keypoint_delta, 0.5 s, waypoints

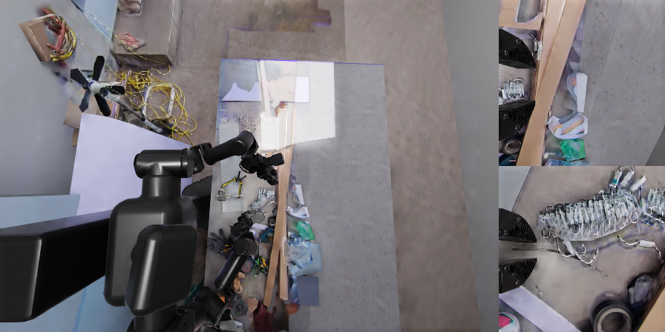R 1 1092 -189, 19 98 9, 44 0 -90, 20. L 144 909 45, 56 77 -29, 3 -37 -93, 43. Camera 1107, 0 99 13, 100 0 0

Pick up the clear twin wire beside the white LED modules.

R501500502502501496498501504 L500500500501501505501498497
